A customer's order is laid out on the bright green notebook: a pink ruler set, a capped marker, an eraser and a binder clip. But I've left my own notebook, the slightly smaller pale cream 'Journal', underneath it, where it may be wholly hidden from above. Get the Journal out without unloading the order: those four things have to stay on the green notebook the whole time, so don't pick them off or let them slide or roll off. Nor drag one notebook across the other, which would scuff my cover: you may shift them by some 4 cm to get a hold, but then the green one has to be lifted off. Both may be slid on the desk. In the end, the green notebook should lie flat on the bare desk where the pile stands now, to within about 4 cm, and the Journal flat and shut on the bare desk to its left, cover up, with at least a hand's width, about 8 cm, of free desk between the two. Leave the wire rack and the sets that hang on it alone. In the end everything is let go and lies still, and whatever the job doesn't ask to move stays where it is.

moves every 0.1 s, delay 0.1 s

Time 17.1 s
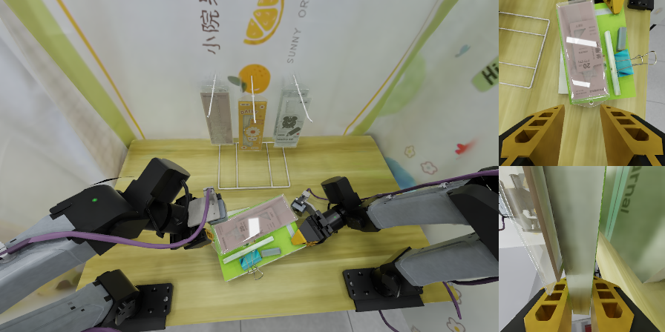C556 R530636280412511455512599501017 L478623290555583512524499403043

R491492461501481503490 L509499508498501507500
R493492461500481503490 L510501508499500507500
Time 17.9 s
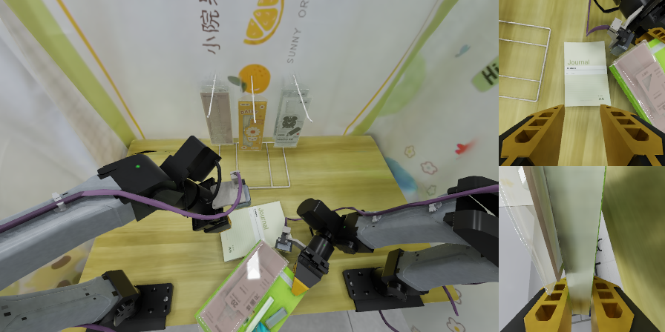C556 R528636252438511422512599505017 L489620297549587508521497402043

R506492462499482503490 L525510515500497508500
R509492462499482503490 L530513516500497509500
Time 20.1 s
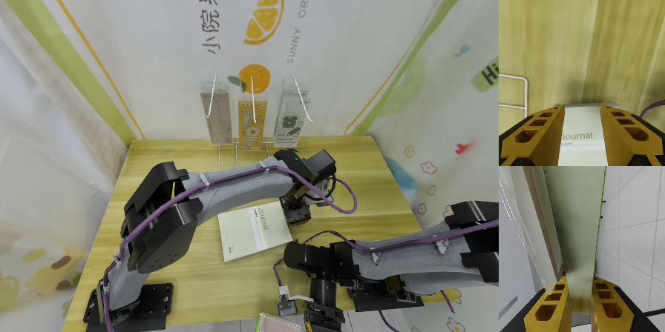C556 R538635225476511403507599510017 L537641306527596502521496402043

R500496499 L497520493500498509500
R501496499 L497519493500498508500
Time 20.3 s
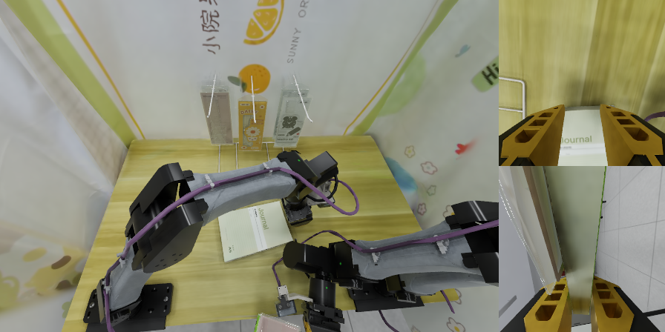C556 R537635225477511403506599510017 L538642306527596502521496402043

R501496499 L495517494501498508500
R501496500 L493515495501498508500
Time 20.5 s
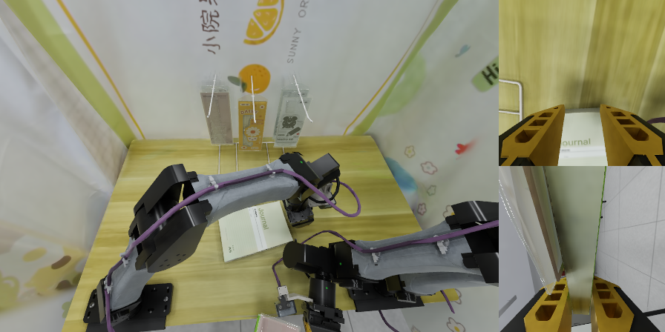C556 R537635225477511403506599510017 L539643305526596502522496402043

R501497500 L493513496501499507500
R501497500 L493513497501499507500
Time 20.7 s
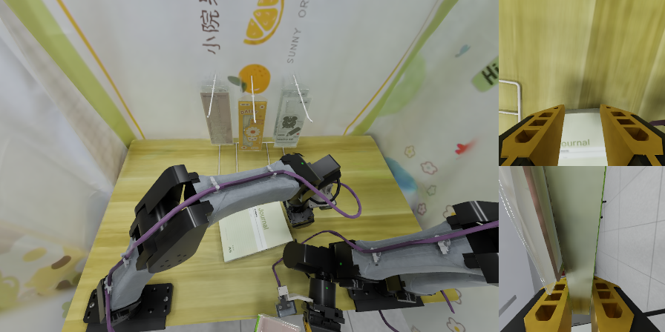C556 R537635225477511403505599510017 L539643305526597502522496402043

R501497500 L492514497501499507500
R501497500 L492514497501499507500
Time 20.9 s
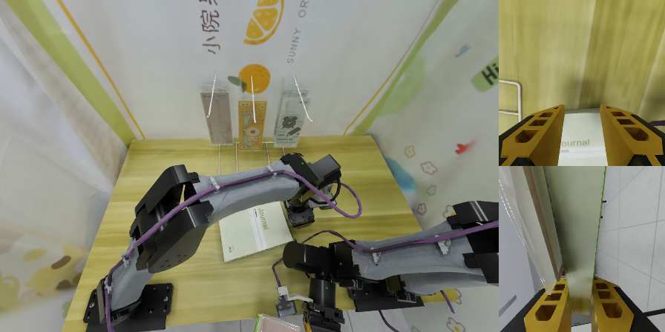C556 R537635225477511403506599510017 L539643305526597502522497402043

R501497500 L492513496500499507500
R501497500 L494509497500499505500
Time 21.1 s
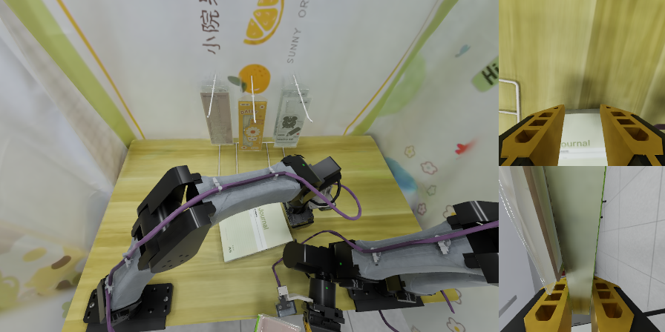C556 R537635225477511403506599510017 L539644305523597503522498403043

R501497500 L496504499500499503500
R501497500 L498500500
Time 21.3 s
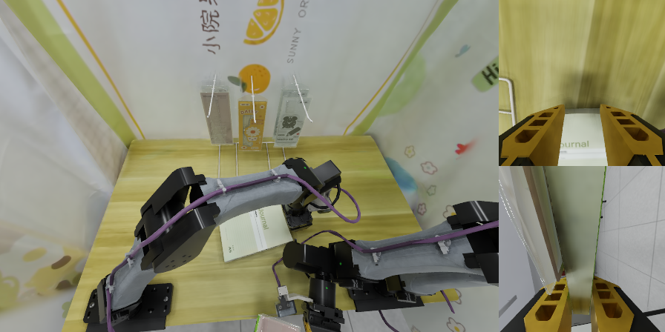C556 R537635225477511403506599510017 L538646304520598503523498403043

R501497499
R501497499
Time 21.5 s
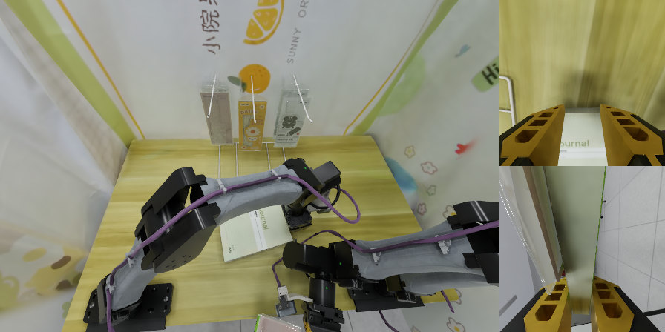C556 R537635225477511403506599510017 L537646304519598503523499403043

R501497499
R501497500 L501506499
R501498500 L501513498
R501498499 L499518496
R501498499 L496523494
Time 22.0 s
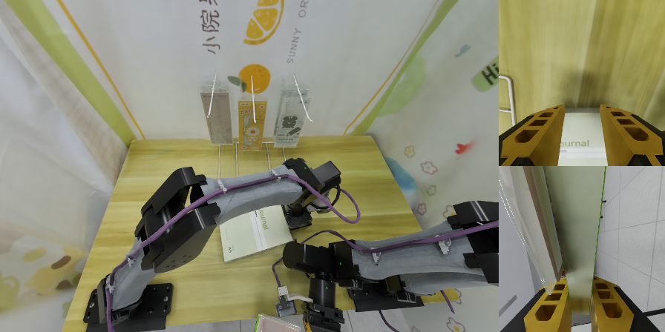C556 R537634225477511403505599510017 L537647304519598503523499403043

R502498499 L493521494
R503498499 L494515496
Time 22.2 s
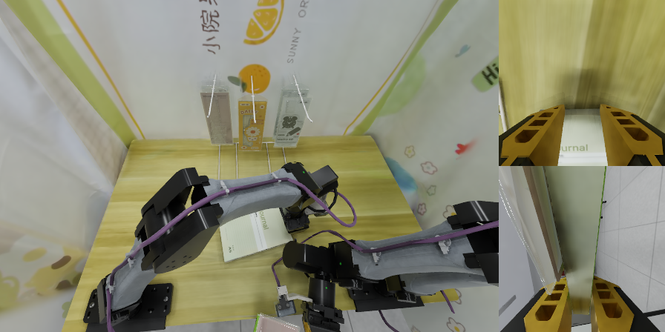C556 R537634225477511403505599510017 L536650303517598502523498403043

R503499499 L491507498
R503499499 L486501497
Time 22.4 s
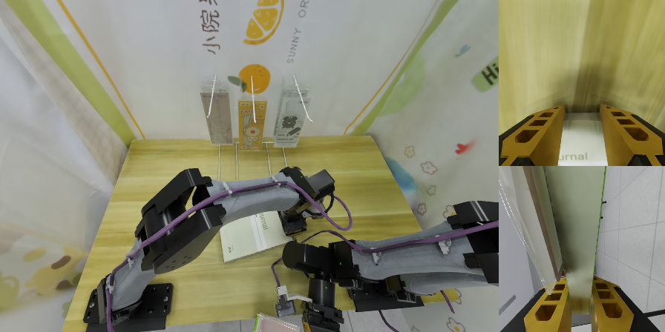C556 R537634225477511403505599510017 L535654302518598502523498403043

R503499499 L472497494500501500500
R504499499 L461497492
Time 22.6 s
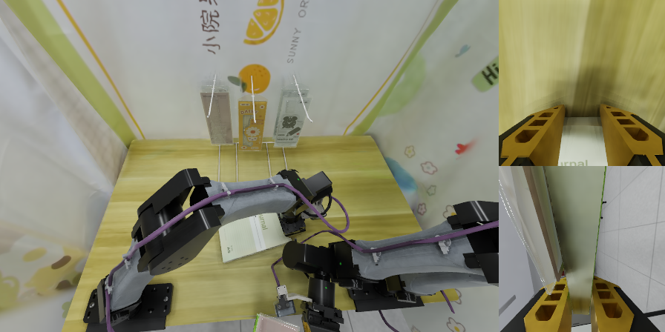C556 R537634225477511403505599510017 L535654302520598503523499403043

R504499499 L452497491499502503500
R504499499 L447497492499503503500
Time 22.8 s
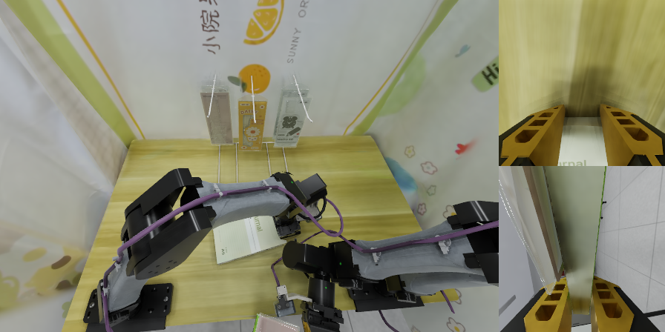C556 R537634225477511403505599510017 L530654300519598503523499403043

R504499499 L456497495499503502500
R504499499 L457497495499503502500
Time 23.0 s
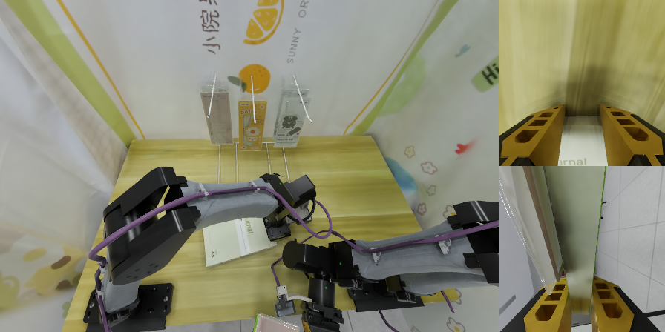C556 R537634225477511403505599510017 L522654299517598502523498403043

R503499499 L456497494500504501500
R502498499 L460496494500504501500
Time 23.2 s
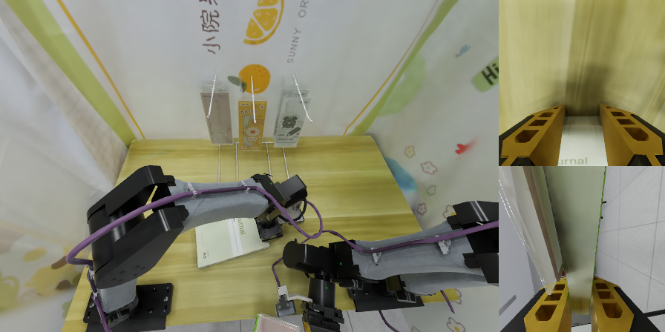C556 R537634225477511403505599510017 L517654298517599502522499403043

R502498500 L456497493499504502500
R502498500 L456497494499504501500
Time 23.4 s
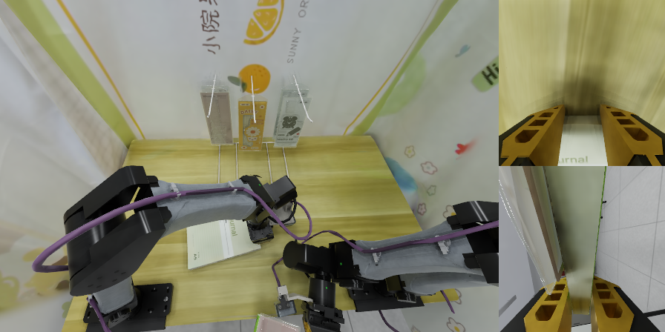C556 R537634225477511403505599510017 L511654297515599502522499402043

R502498500 L460497493499504501500
R502498499 L457496493499504502500
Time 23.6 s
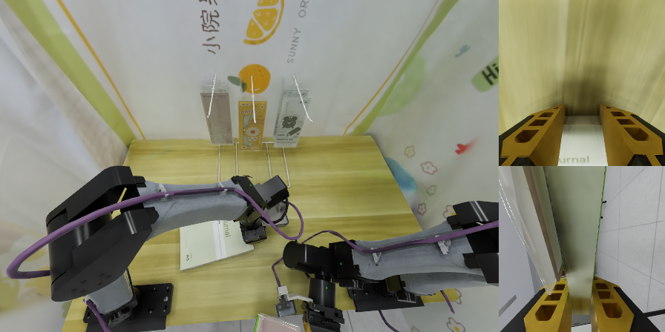C556 R537634225477511403505599510017 L505654297515599502521499402043

R501497499 L456496492500505501500
R501497500 L459497492500505501500
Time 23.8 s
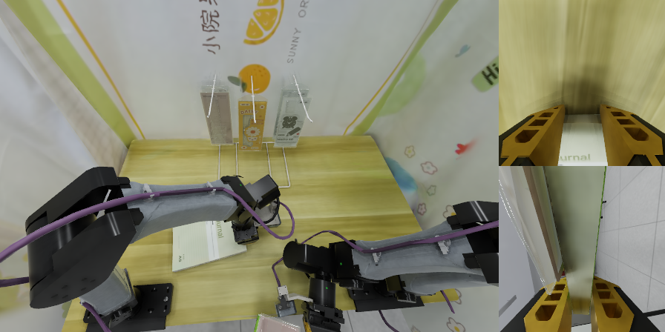C556 R537634225477511403505599510017 L500654296514599502521499402043

R501497500 L456498491499505502500
R501497499 L455498492499505502500
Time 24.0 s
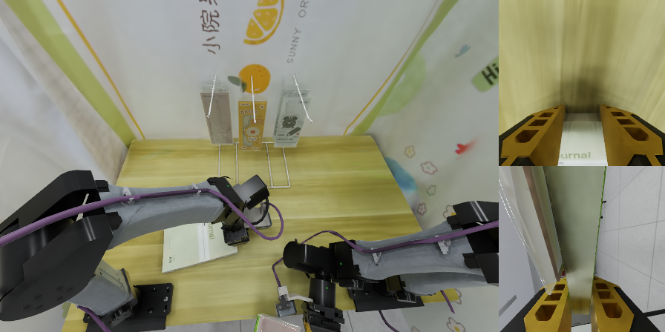C556 R537635225477511403505599510017 L494653296513599502520499402043

R501497499 L459499491499505502500
R499497502498501500490 L455499490499505502500
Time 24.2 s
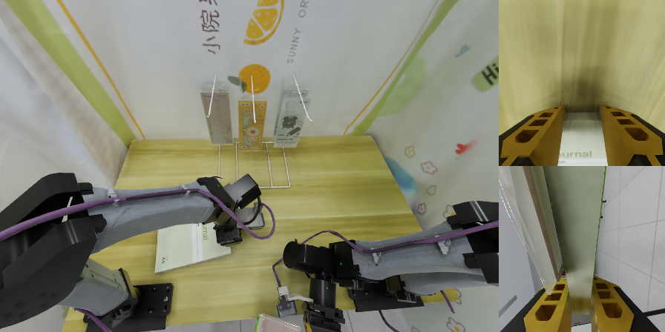C556 R538635225477511403506599510017 L489653295513599502520499402043

R497497504498502500490 L453500489499505503500
R497497504 L457501489498505503500
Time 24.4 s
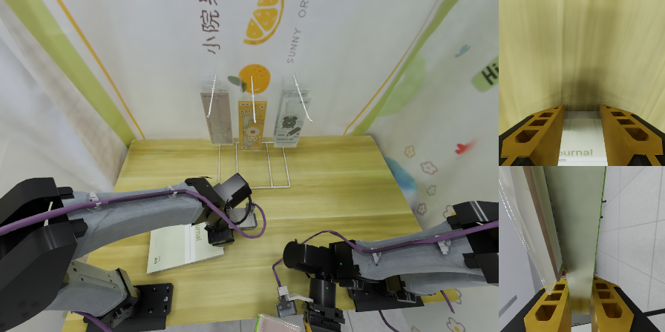C556 R537635225477511403506599510017 L484653295513599502519499402043

R496497509498504500490 L454501488498505503500
R493497513498506500490 L452501487498506504500
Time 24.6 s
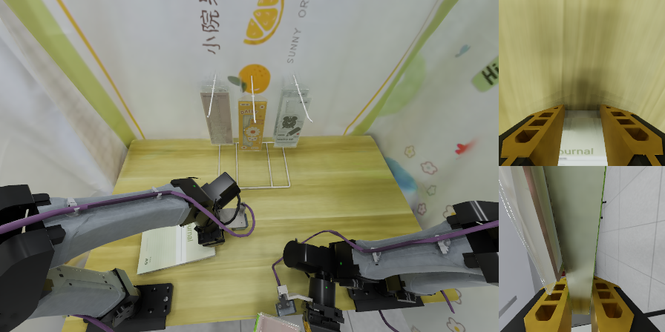C556 R537634225476511404506599510017 L478653295512599502519500402043

R494498512498506500490 L455502486498506504500
R492497516499508500490 L455502485497506504500
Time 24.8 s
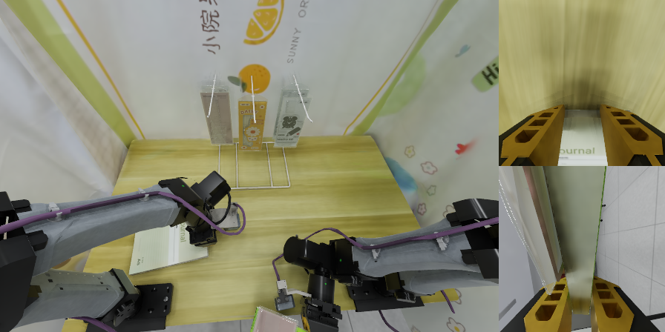C556 R536634228472511405506599509017 L472652295512599503519500402043

R491498521499510501490 L454503485497507504500
R488498530499514501490 L455503485497506504500
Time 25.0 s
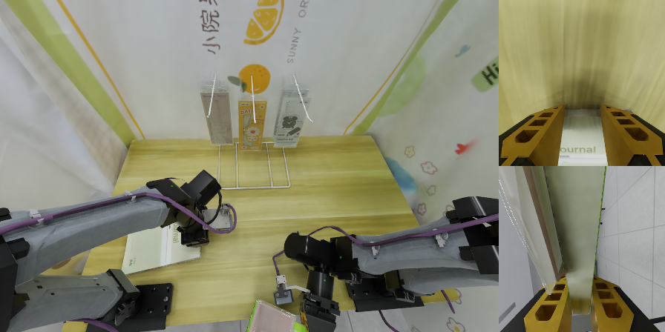C556 R534634230468511406507599509017 L467652295511599503518501402043

R487498534499516501490 L459503483497506505500
R488498535499516501490 L474498484497507503500
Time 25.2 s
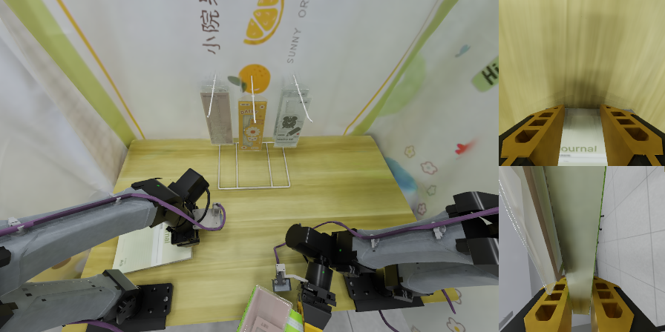C556 R532634235460511409507599508017 L461652295511599503518501402043

R489498535499516501490 L485493485497506502500
R491497536499516501490 L490479486497505497500
